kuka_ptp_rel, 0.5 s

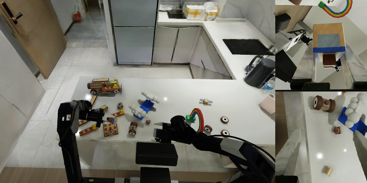R joints 45 93 -49 -4 9 -47, 258 -36 210, 40 66 -64, 89 -9 45, 78. L joints 7 125 -80 51 -69 -29, 350 224 168, 6 -94 -34, 65 -22 72, 31. Camera -76 50 957, 64 2 -77, 4 -100 1

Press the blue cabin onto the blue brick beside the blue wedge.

R: GRIP(78.6)
L: PTP_REL {A1 17.69, A2 -0.12, A3 -4.28, A4 -3.97, A5 5.26, A6 -34.64}
L: GRIP(0.0)
